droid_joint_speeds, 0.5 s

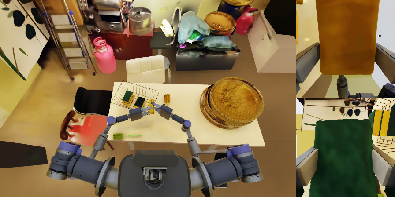R joints 103 -97 -85 -76 87 47 -5, 519 2 197, 50 86 3, 4 0 -100, 55. L joints 77 97 -82 -89 -76 48 -13, 477 17 195, 32 -95 1, -5 -1 100, 69. Camera -126 22 1391, 51 1 -86, 1 -100 0

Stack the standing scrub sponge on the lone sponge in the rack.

[0.16, 0.19, -0.12, -0.03, -0.30, 0.01, 0.25, 0.51, 0.15, -0.18, 0.03, -0.21, -0.01, -0.01, -0.17, 0.07]
